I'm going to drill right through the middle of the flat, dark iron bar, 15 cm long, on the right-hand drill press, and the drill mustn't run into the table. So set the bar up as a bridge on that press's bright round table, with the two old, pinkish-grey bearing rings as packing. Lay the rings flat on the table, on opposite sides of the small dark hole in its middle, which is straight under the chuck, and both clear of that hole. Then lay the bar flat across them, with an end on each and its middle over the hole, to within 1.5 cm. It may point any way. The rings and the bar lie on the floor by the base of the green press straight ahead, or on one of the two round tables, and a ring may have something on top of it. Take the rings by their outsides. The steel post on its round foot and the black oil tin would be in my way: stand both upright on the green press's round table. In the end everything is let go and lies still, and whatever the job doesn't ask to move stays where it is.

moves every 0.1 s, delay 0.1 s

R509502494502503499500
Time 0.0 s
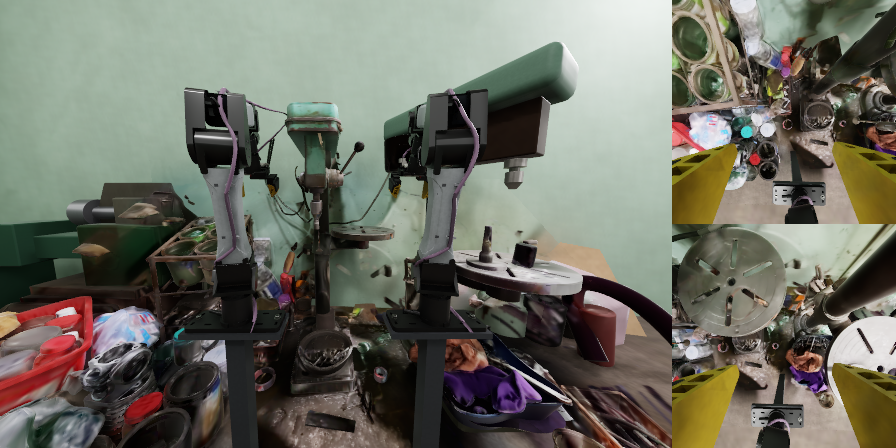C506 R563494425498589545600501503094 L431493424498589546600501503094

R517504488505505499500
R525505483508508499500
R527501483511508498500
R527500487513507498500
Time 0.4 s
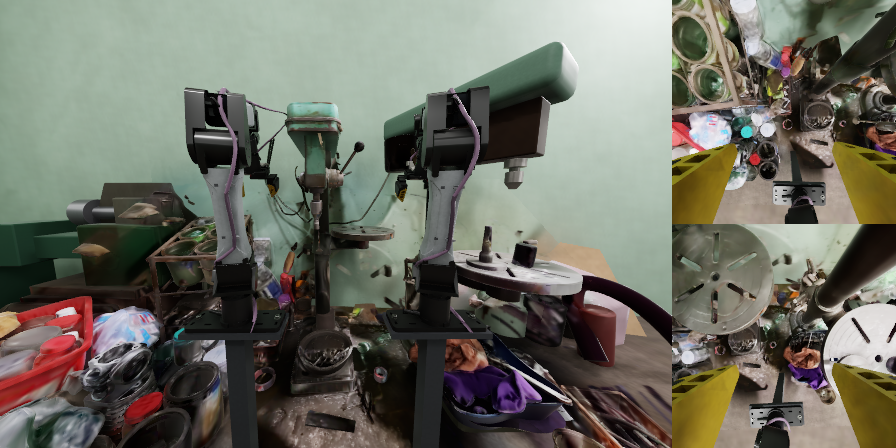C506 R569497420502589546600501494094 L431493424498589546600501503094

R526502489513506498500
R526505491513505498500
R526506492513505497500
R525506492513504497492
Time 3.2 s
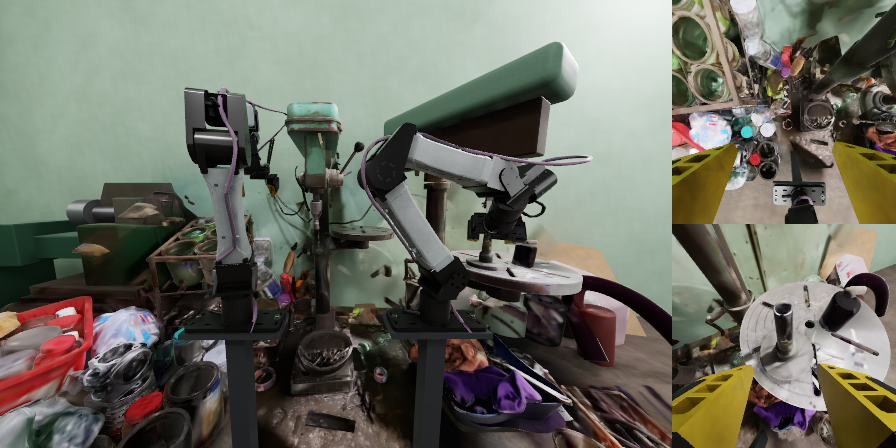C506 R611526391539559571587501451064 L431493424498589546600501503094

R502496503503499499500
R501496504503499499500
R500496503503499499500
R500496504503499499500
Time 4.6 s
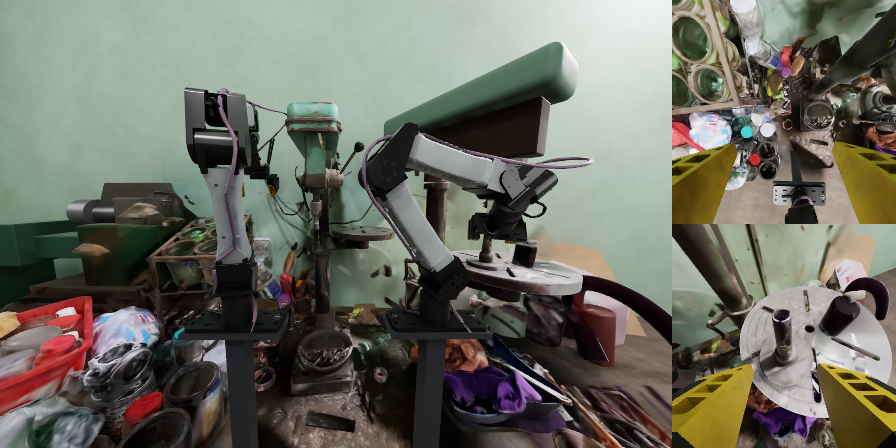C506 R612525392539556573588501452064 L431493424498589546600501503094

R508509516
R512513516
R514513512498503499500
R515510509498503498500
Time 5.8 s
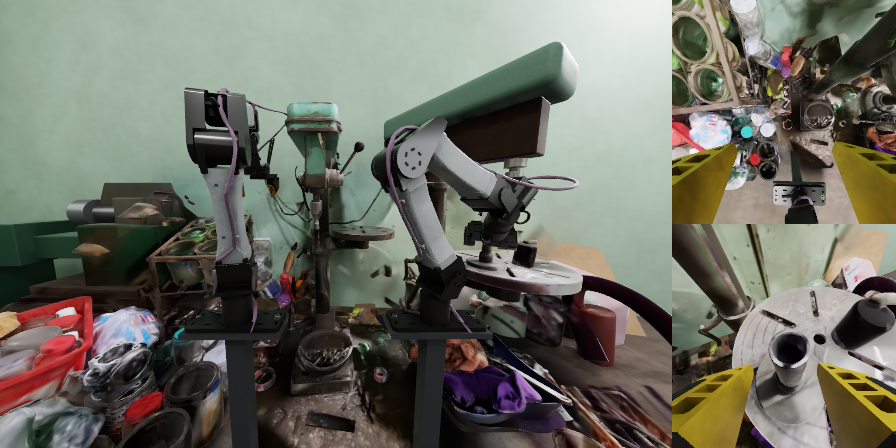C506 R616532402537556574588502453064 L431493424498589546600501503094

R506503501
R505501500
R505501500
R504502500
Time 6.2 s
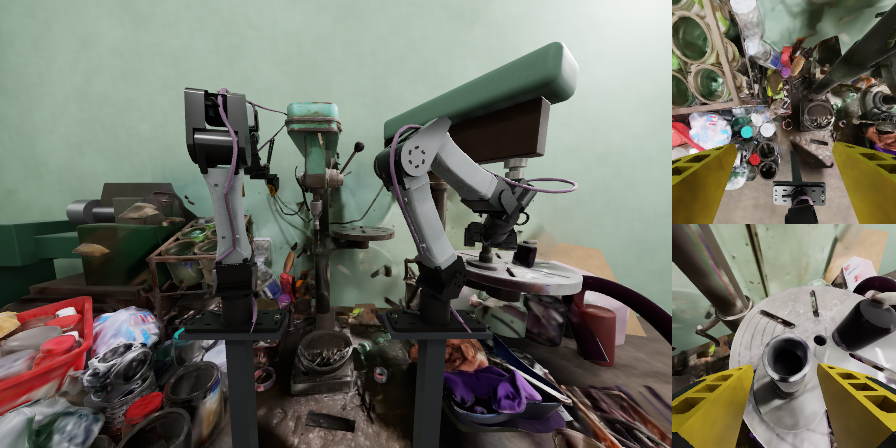C506 R616532402538556573588502453064 L431493424498589546600501503094

R504502499
R503502499
R502501499
hold
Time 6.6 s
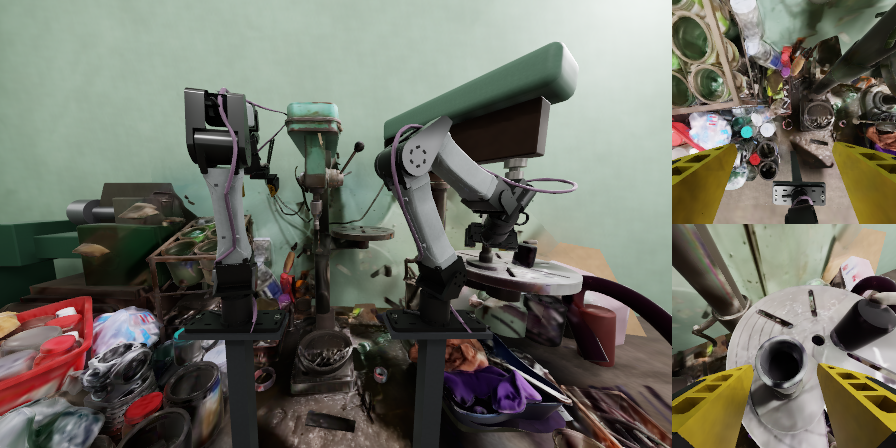C506 R617533402539557572588501452064 L431493424498589546600501503094

hold
hold
R500500500500500500460
R500500500500500500460
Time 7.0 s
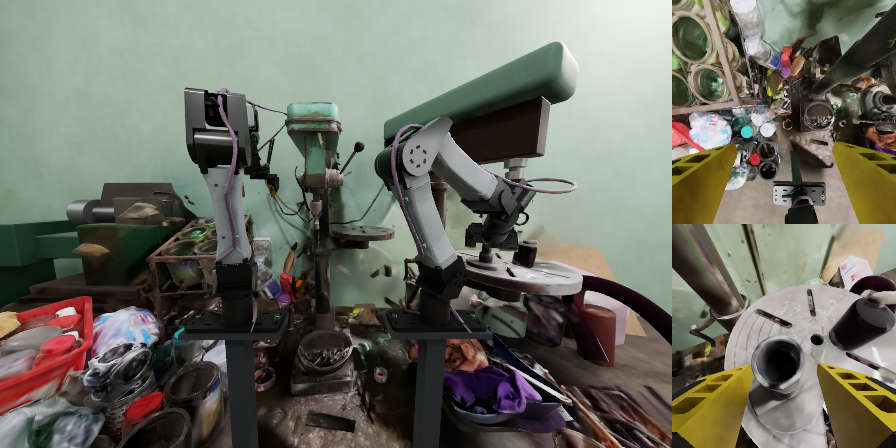C506 R617533402539557572588500452055 L431493424498589546600501503094

R500500500500500500460
R500500500500500500475
R500500501501500501476
R500500501501500501476
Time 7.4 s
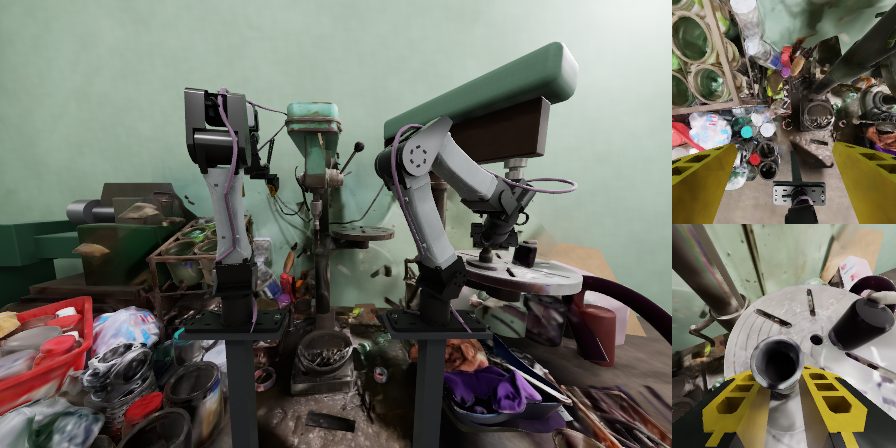C506 R618533402540557572587500451025 L431493424498589546600501503094

R500500500501500501476
R501492503502500499490
R502485506504500498490
R502481505504500498490
R503476505504500498490
R502471505504499498490
R502466505504499498490
R503467505505499498490
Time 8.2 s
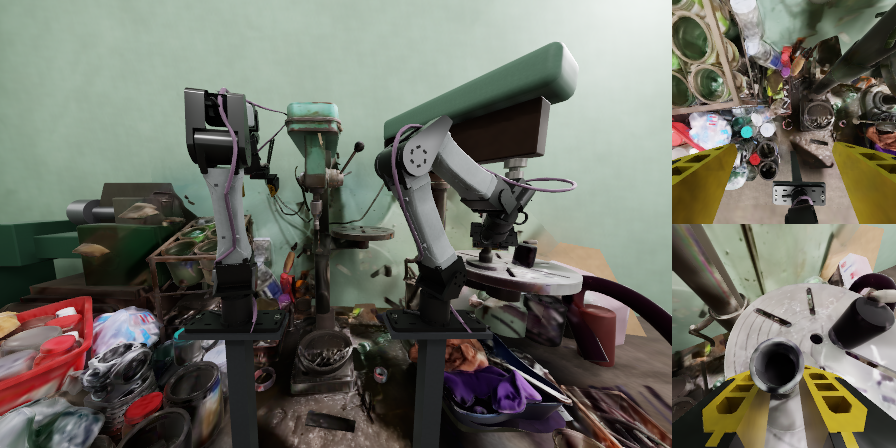C506 R617533402539559571587501451025 L431493424498589546600501503094

R504467507506498496490
R505467508507498494490
R505467508507498494490
R505467508507498494490
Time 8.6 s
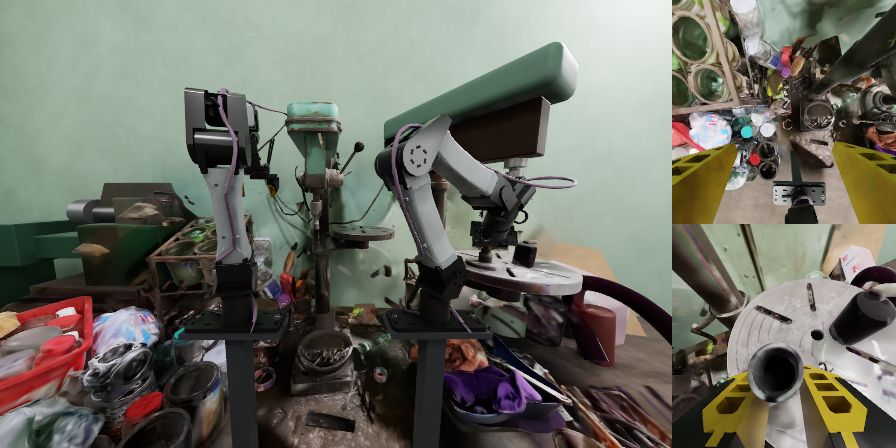C506 R617533401538561569587503450025 L431493424498589546600501503094

R505467508507498494490
R506468508507498493490
R507469509507497491490
R508470509507497490490
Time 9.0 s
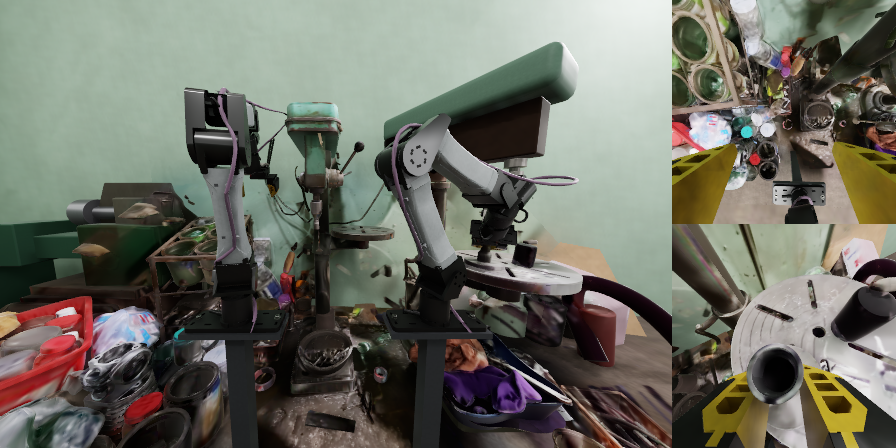C506 R616532401537563569586506449025 L431493424498589546600501503094

R509471509507496489490
R509472509507496488490
R510474508506497488490
R509479506505498489490
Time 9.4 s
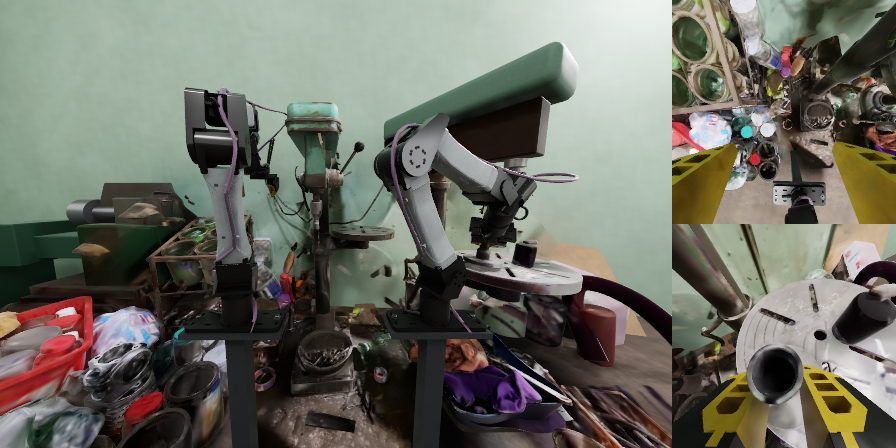C506 R616530402536561571586507450025 L431493424498589546600501503094

R510485504503499491490
R509490503502499493490
R508494502501500494490
R506496501500500496490
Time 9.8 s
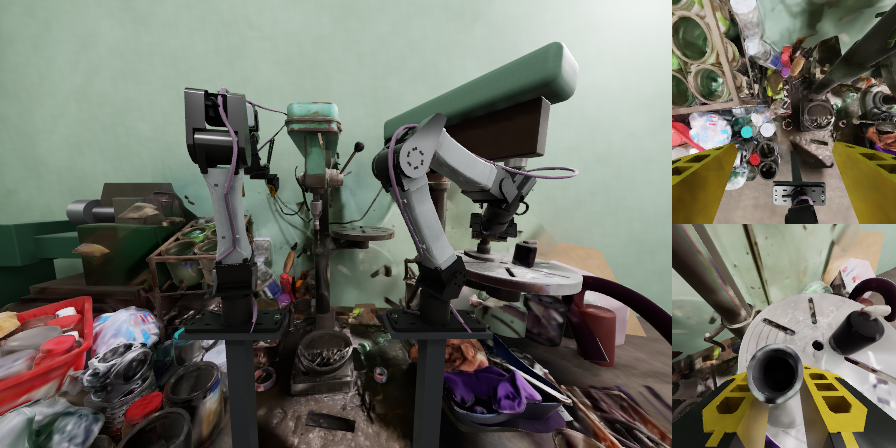C506 R617526403538556573587504451025 L431493424498589546600501503094

R505498500
R504499500
R504499500
R498494506500499498490
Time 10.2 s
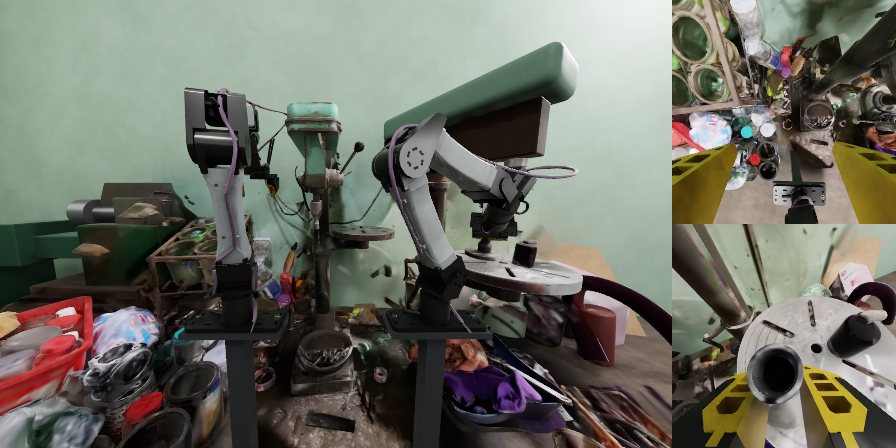C506 R617525403539556574588503452025 L431493424498589546600501503094

R491488513500497498490
R485483519500495499490
R481479521500495499490
R479478518500496500490
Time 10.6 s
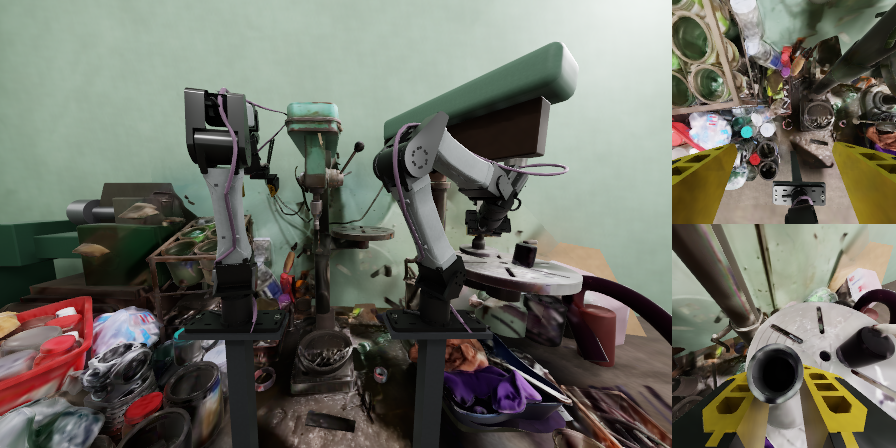C506 R614523408534555576591502458025 L431493424498589546600501503094

R479480516499498500490
R479482514499499501490
R480484513498499501490
R481484512498500501490
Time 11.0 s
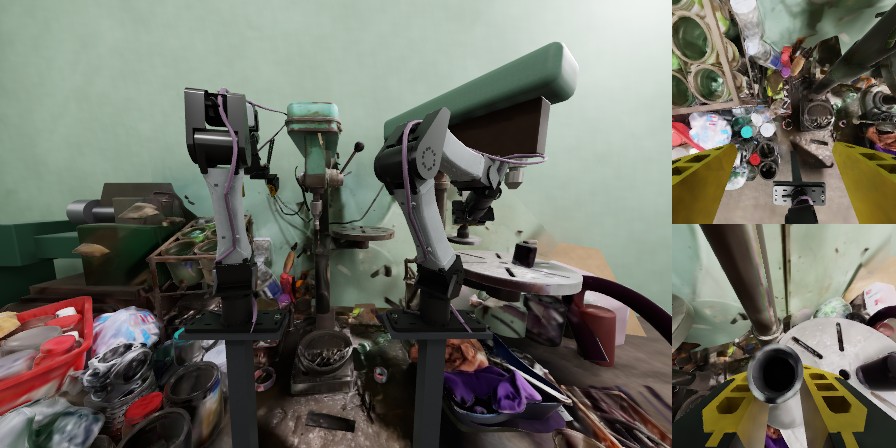C506 R606515416527553580595501468025 L431493424498589546600501503094

R482483512498500501490
R482481513498501500490
R482480513499501499490
R482481513499501499490
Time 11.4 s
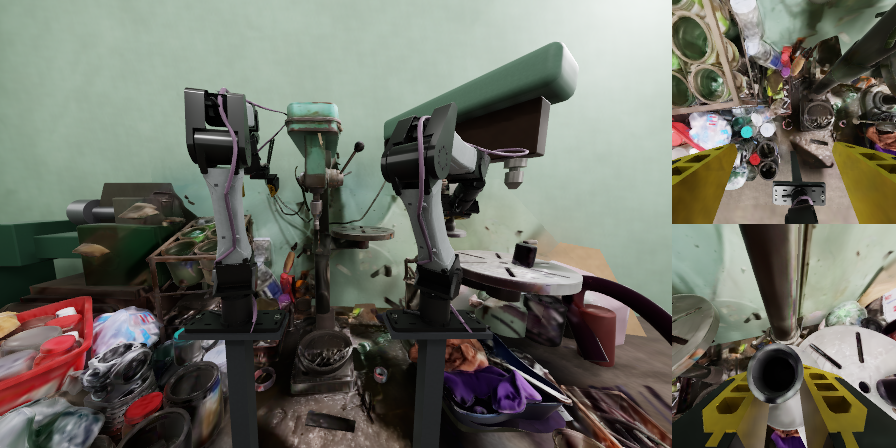C506 R597511423519555582597503476025 L431493424498589546600501503094

R484482513499502499490
R485483513499503498490
R486483514499503498490
R487484515499503498490
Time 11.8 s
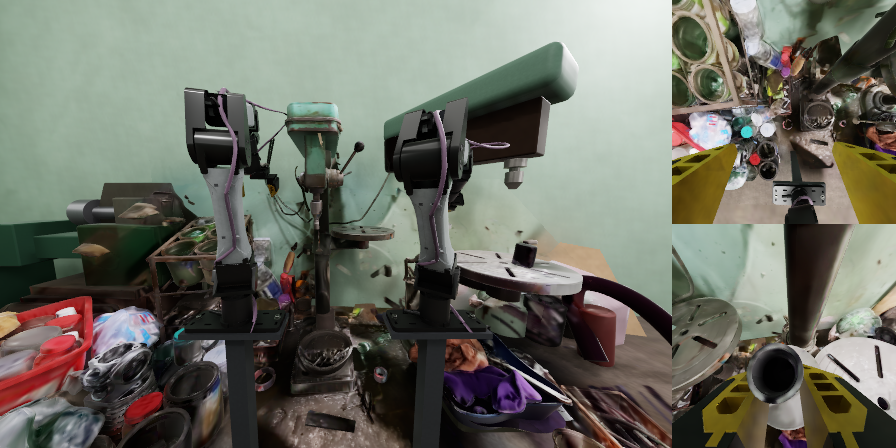C506 R588505429512555583599503484025 L431493424498589546600501503094

R488485516499504498490
R489488518499504498490
R489489519499505497490
R490490520499505497490
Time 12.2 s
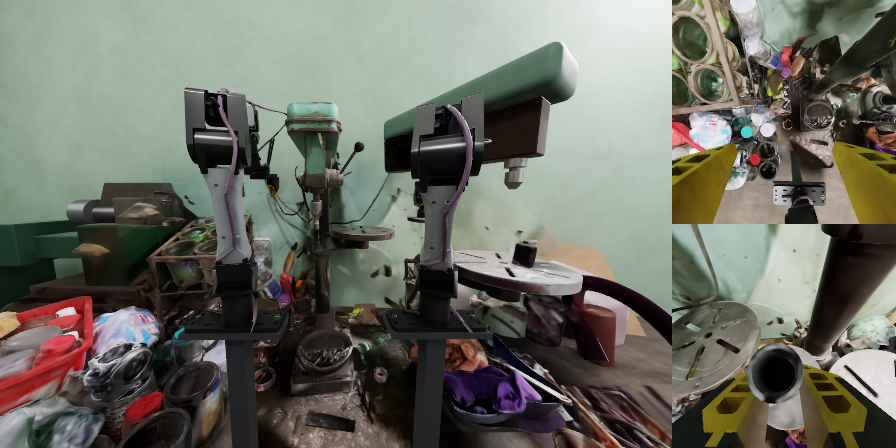C506 R578501435506555583600503491025 L431493424498589546600501503094

R490490521500506497490
R491490522501506497490
R492490523502507496490
R493490524503508496490
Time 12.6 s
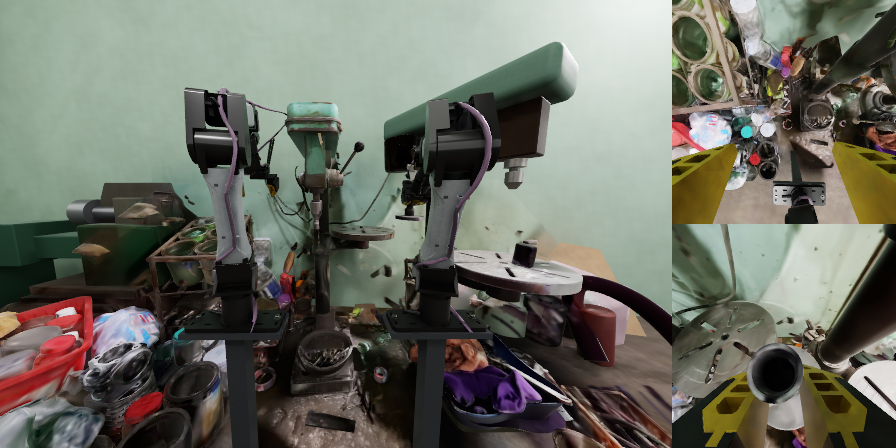C506 R568500441500558581600504498025 L431493424498589546600501503094

R494489526504508495490
R496488528506509495490
R496486531507509495490
R497484533509510495490
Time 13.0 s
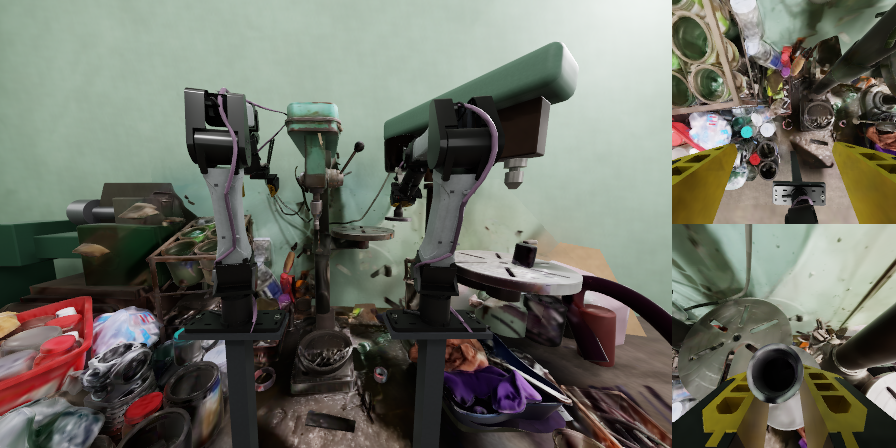C506 R560502447496562579600505502025 L431493424498589546600501503094

R496483535510510495490
R496482536512509495490
R496482536512509495490
R496482536512509495490
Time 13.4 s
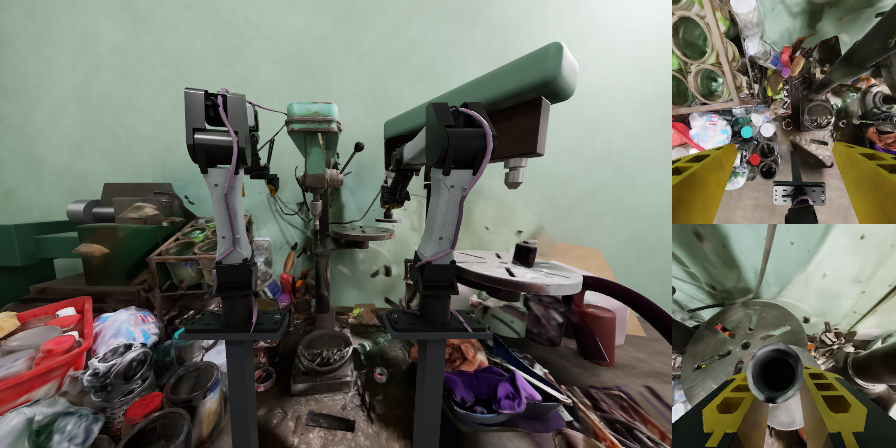C506 R552505455493562578600504505025 L431493424498589546600501503094

R496482537512510495490
R495482537513510496490
R495482537513509496490
R495483537513509496490
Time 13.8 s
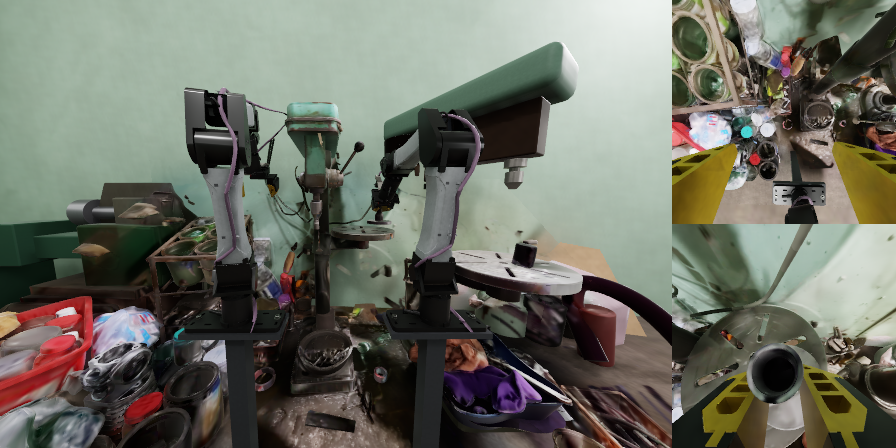C506 R544507463491562578600504509025 L431493424498589546600501503094

R495483537513509496490
R497484534513509496490
R498484532513509497490
R502484527513510497490
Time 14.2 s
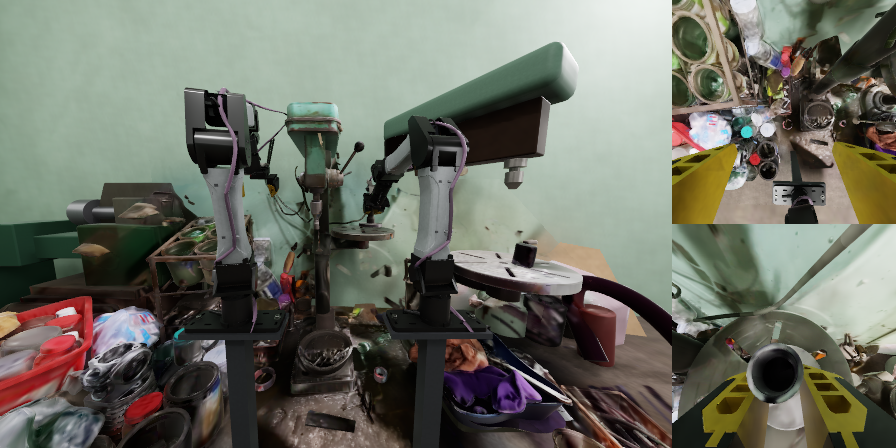C506 R536511470488562577599504512025 L431493424498589546600501503094

R505484524513510497490
R511484518513511496490
R514485515512512496490
R516489512510512496490
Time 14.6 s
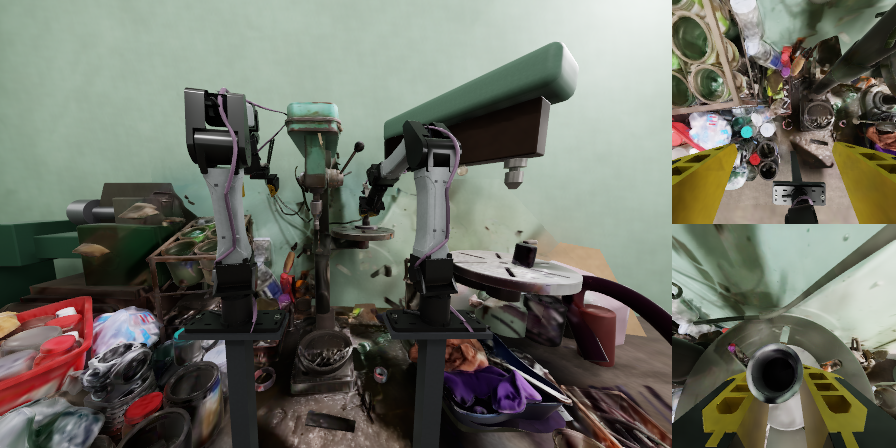C506 R533514474486561578599504514025 L431493424498589546600501503094

R517494509509512496490
R517498506507511496490
R517500505506511496490
R517503503505511496490
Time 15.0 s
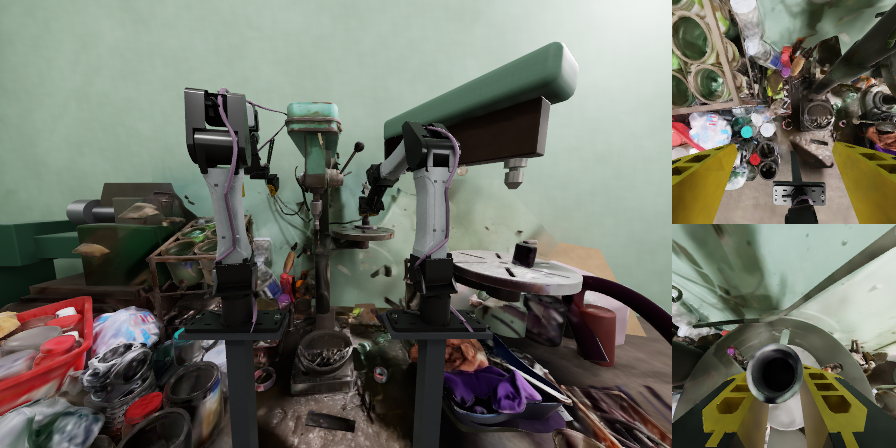C506 R533513475487560579599504514025 L431493424498589546600501503094

R516505502504511496490
R515506501503510496490
R515509499502509496490
R515509499502509496490
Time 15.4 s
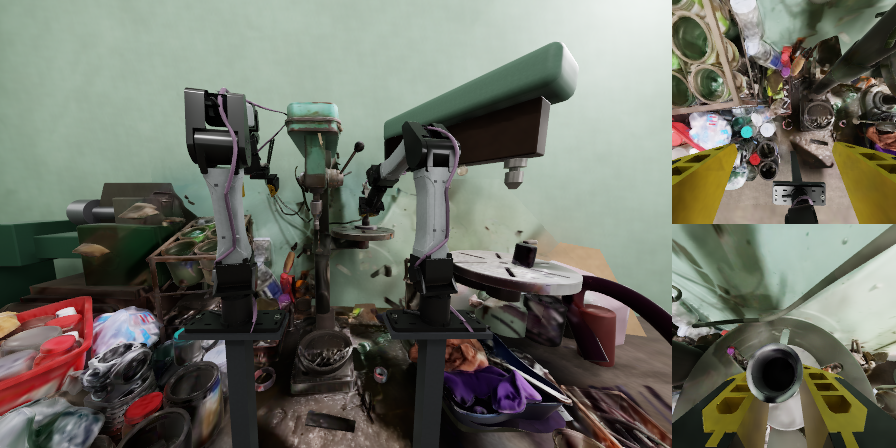C506 R533514475487560579599504514025 L431493424498589546600501503094

R516509499502510495490
R516509499502510495490
R516509499502510495490
R516509499502510495490
R516509499502510495490
R515508498501509496490
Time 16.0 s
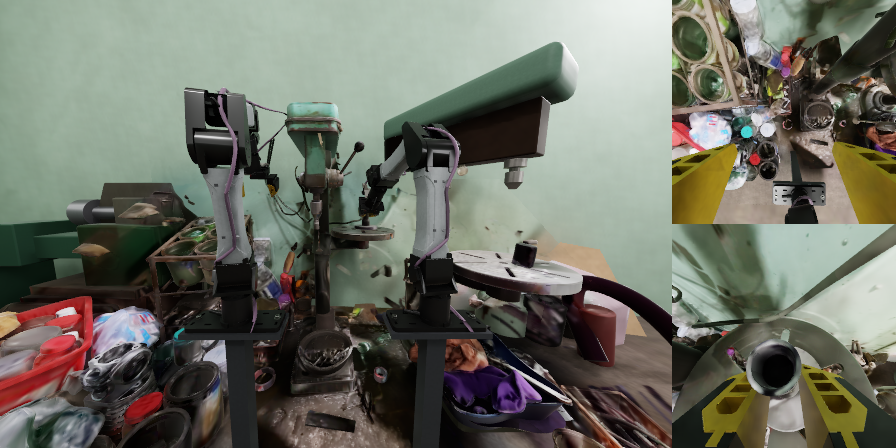C506 R533514475487559580599503514025 L431493424498589546600501503094

R515508498500509496490
R515507498499508496490
R514507498498507496490
R513507498497506496490
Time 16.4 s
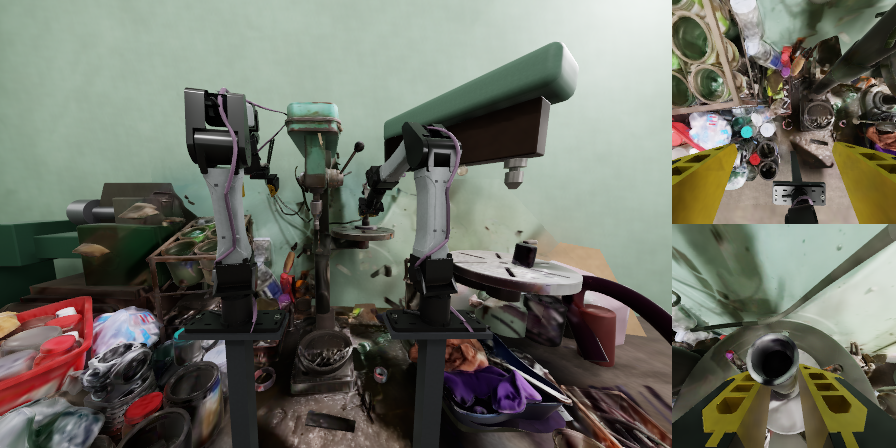C506 R533514475489556582599503511025 L431493424498589546600501503094

R511507497497505496490
R510507497497504496490
R509507497497503496490
R508507498497502496490
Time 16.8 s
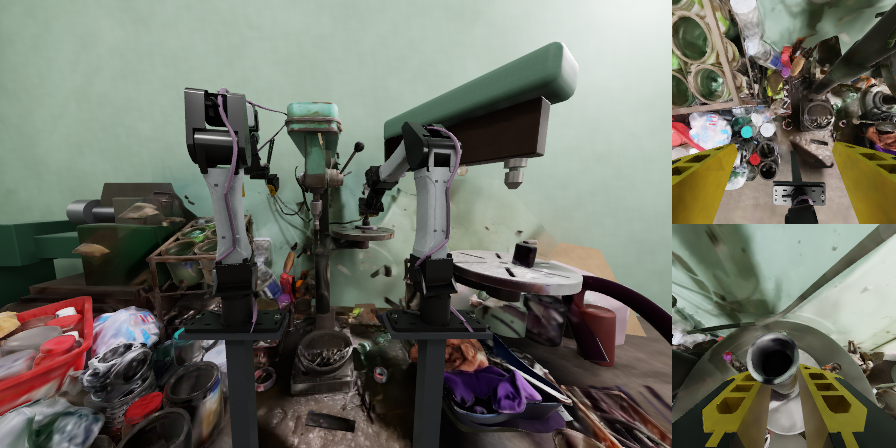C506 R533514475491556582600503509025 L431493424498589546600501503094

R508507498497502496490
R507507498497502496490
R507506498497501496490
R506506498497501497490
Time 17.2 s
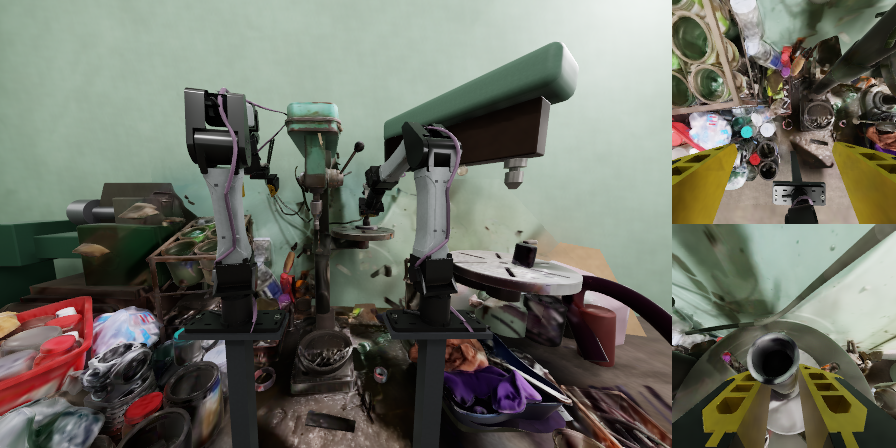C506 R534514475492556582600503508025 L431493424498589546600501503094

R505507498497501497490
R505506498497501498490
R504506498497501498490
R504506498497501498490
R504506498498501498540
R504506498498501498540
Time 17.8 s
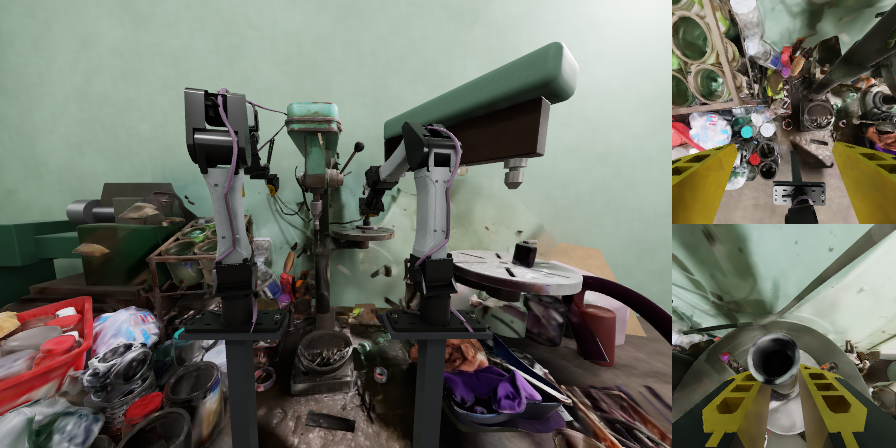C506 R535514475494556582600501507028 L431493424498589546600501503094

R501506498497500500540
R485509497496495505510
R483510497496494507505
R481512496496493507500
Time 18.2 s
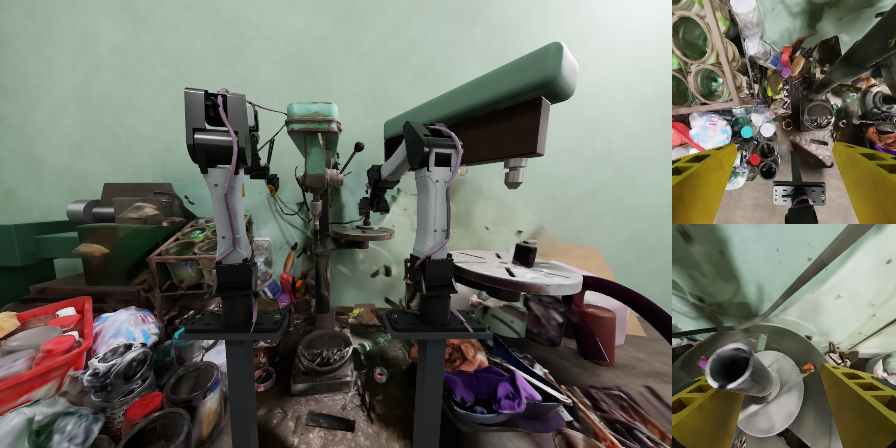C506 R540512476503555584600494501072 L431493424498589546600501503094

R482512496496493507500
R485511497496494506500
R489507492496496504500
R493503488497497502500
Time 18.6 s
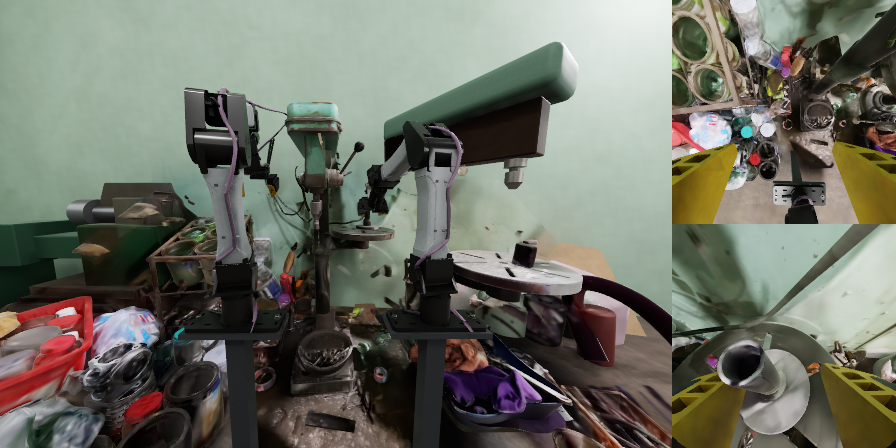C506 R538513476498556583600498504072 L431493424498589546600501503094

R496496482
R497489476
R502487472
R506490471
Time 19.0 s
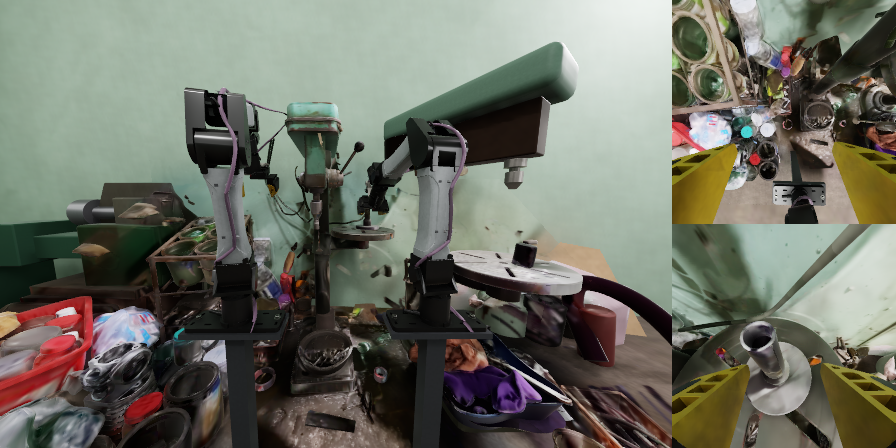C506 R538510471496557582600499505072 L431493424498589546600501503094

R514499472497500500500
R521505473496501499500
R527510475495502499500
R530511476495502499500
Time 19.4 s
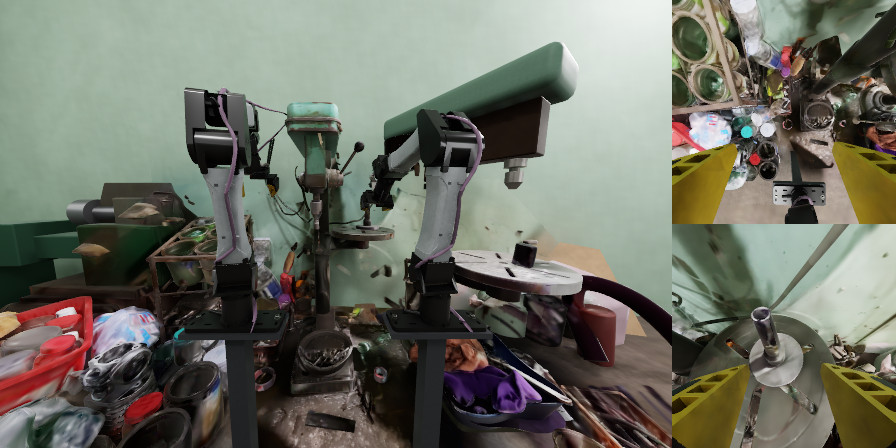C506 R541506463496556582600501504072 L431493424498589546600501503094

R530512478496501498500
R529512479496500498500
R528512479497500498500
R527512479497500498500
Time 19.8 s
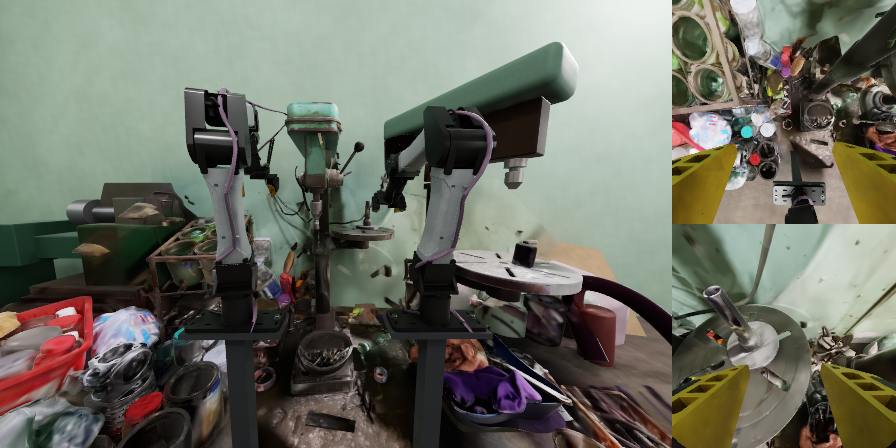C506 R552508457500559581600501499072 L431493424498589546600501503094

R526512479497500498500
R525512479497500499500
R525512479497500499500
R525512478497500499500
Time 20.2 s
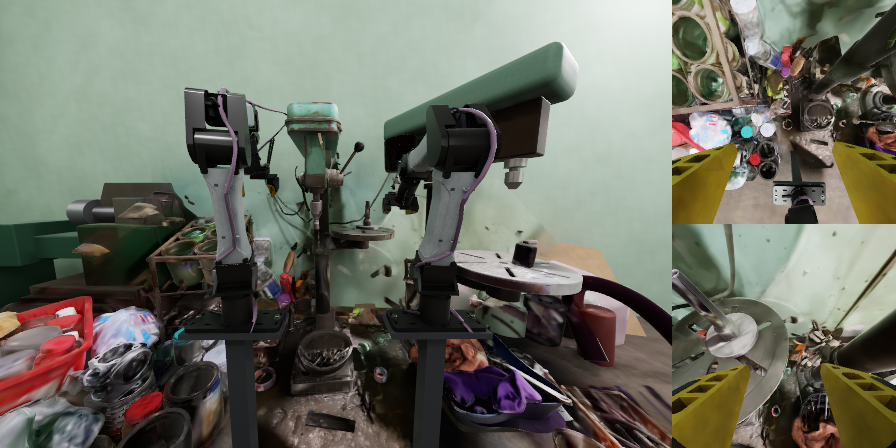C506 R562510451503560580600501495072 L431493424498589546600501503094

R524512478497500499500
R524512478497500499500
R523513478497500499500
R523513478497500499500
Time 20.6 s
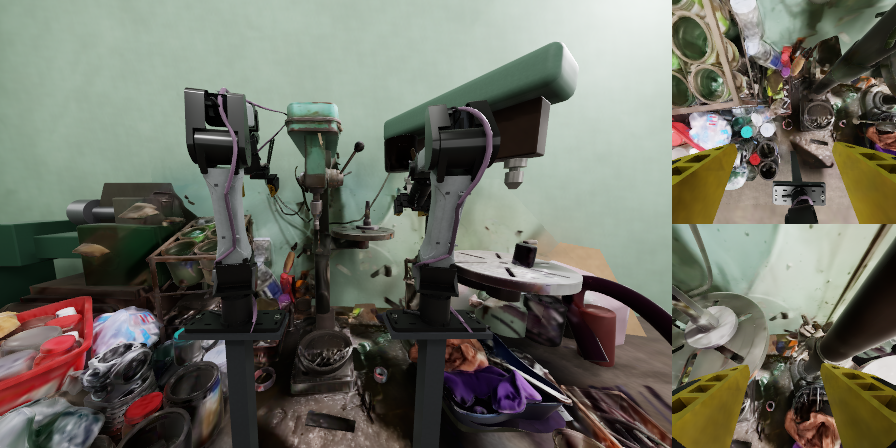C506 R572511444507561579599502490072 L431493424498589546600501503094

R522514477497500499505
R522513477497500499505
R521513477497500499500
R521513478498500499500
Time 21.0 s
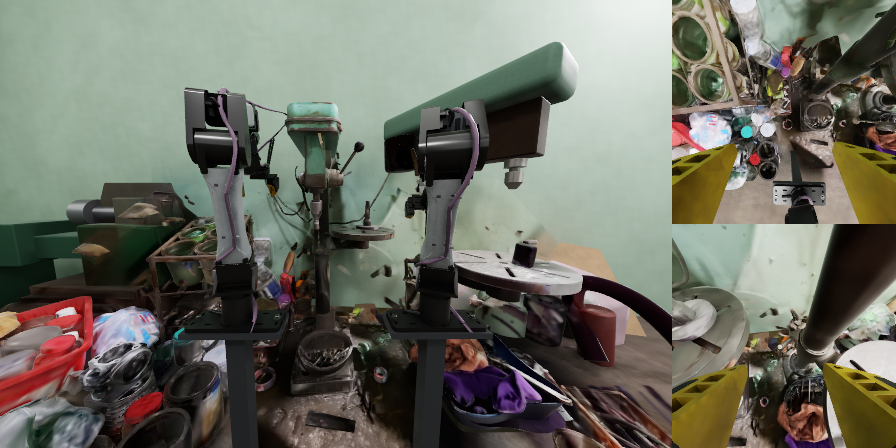C506 R582513437512561578599501484076 L431493424498589546600501503094

R521514478498500500500
R521515478498500500500
R520514478498500500500
R519514478498500500500
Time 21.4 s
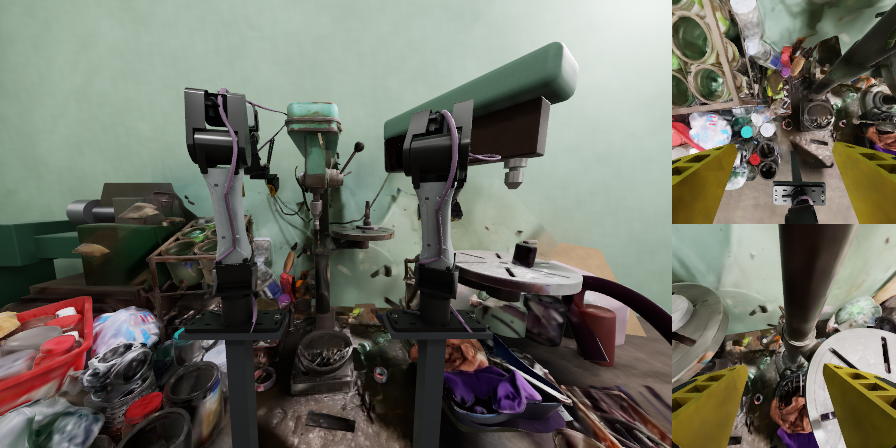C506 R591515430516562577598501478076 L431493424498589546600501503094

R518513478498500500500
R518513478499500500500
R518514478499500500505
R517515477499500500505
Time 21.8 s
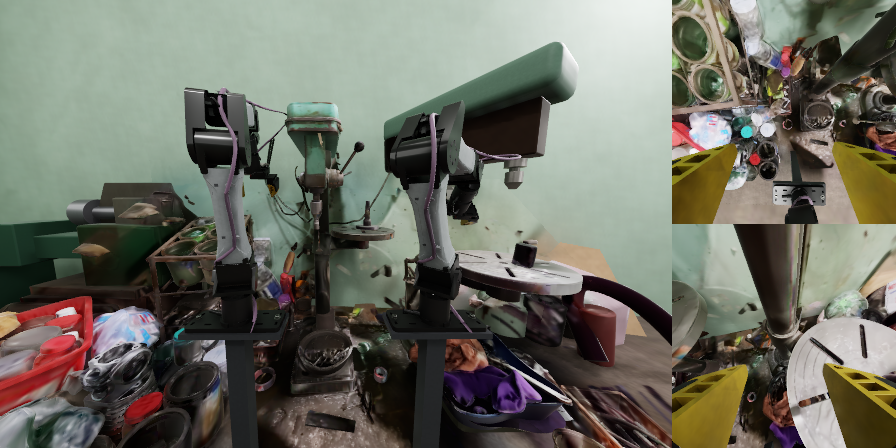C506 R600517423521562575596501472077 L431493424498589546600501503094

R517515478499500500500
R516516478499500501500
R517516478500500501500
R517517478500500501500
